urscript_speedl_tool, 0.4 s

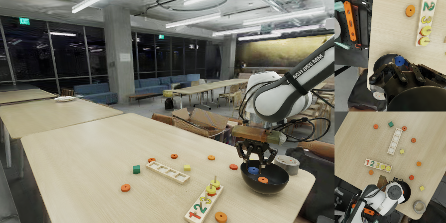R 312 383 608, 1 100 -3, -81 3 59, 36. Camera 485, 0 26 97, 100 2 0

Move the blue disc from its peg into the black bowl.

speedl(in_tool([-0.049, -0.030, 0.094, -0.01, -0.01, 0.01]), a=5)
rq_move(203)
